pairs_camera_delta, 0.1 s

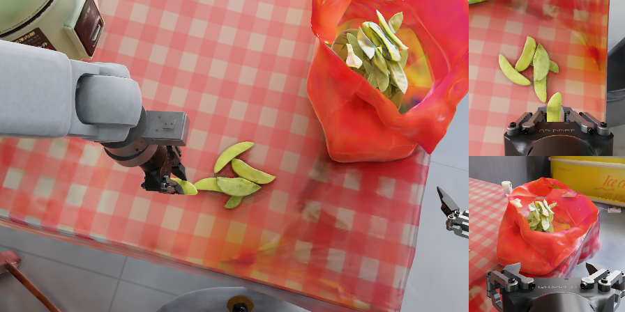R 351 33 868, -22 -60 77, 96 -25 8, 102. L -87 49 983, 27 39 88, -13 92 -36, 23. Camera 1021, 0 -27 -96

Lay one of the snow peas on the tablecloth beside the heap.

L: position x=-18 y=+17 z=-2 rotation rx=+1.7 ry=-0.6 rz=+1.7 grip=-3
